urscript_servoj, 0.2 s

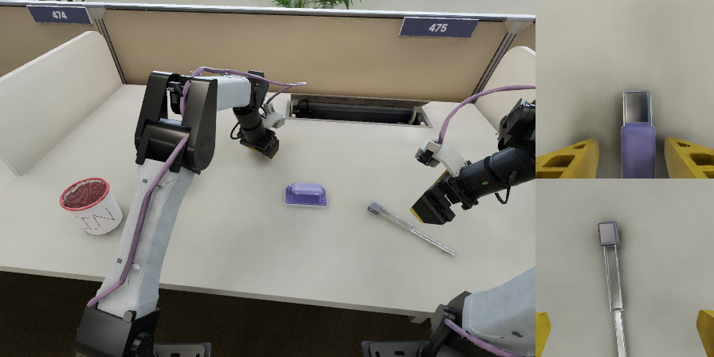R joints -30 85 54 -52 -28 -69, 272 -296 95, 35 34 -87, 67 -75 -3, 94. L joints -17 145 122 -48 7 19, 532 40 13, 28 -22 -93, -61 -79 0, 42. Camera -89 33 505, 72 -1 -70, -1 -100 0
servoj([-0.5187, 1.4750, 0.9502, -0.9000, -0.4888, -1.2036]) # right
rq_move(1) # right
servoj([-0.3042, 2.5264, 2.1361, -0.8352, 0.1278, 0.3323]) # left
rq_move(140) # left

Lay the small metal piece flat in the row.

rq_move(0) # right
servoj([-0.3100, 2.5314, 2.1398, -0.8334, 0.1259, 0.3316]) # left
rq_move(142) # left
